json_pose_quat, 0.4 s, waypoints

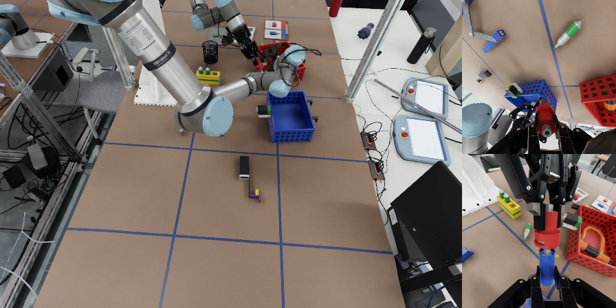R 534 -49 131, -25 50 -83, 74 65 17, 29. L 479 -2 199, 55 -45 -70, 37 88 -28, 31. Camera 416 -1124 1014, -3 58 -82, 100 6 1
{"right": {"position": [0.534, -0.049, 0.131], "rotation": [0.224, -0.374, -0.880, -0.190], "gripper": 0.029}, "left": {"position": [0.479, -0.002, 0.199], "rotation": [0.329, 0.131, 0.913, -0.202], "gripper": 0.031}}

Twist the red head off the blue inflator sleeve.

{"right": {"rotation": [0.225, -0.375, -0.879, -0.189], "gripper": 0.000}, "left": {"position": [0.461, 0.015, 0.217], "rotation": [0.322, 0.137, 0.916, -0.197], "gripper": 0.000}}
